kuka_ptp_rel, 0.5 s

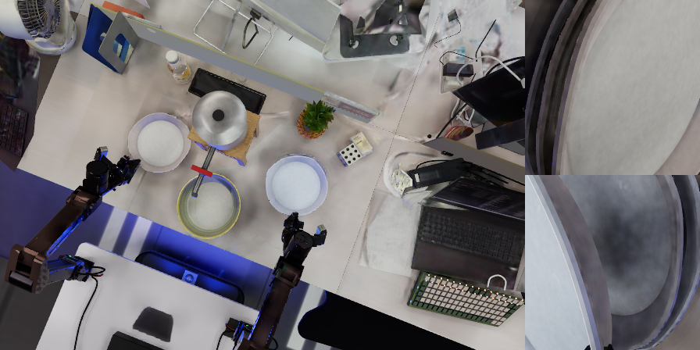R joints -6 91 56 -10 -15 76, 427 -298 107, 68 18 -71, -69 -18 -70, 3. L joints -1 91 45 2 14 -75, 401 243 63, 65 -27 -71, 66 -27 71, 13. Camera 426 -190 1514, 6 2 -100, 36 -93 0

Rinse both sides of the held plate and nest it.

R: PTP_REL {A1 13.37, A2 -25.64, A3 -9.49, A4 -15.34, A5 2.38, A6 2.19}
R: GRIP(0.0)
L: PTP_REL {A1 -9.35, A2 -16.01, A3 0.71, A4 -16.72, A5 -1.06, A6 -1.28}
L: GRIP(12.1)
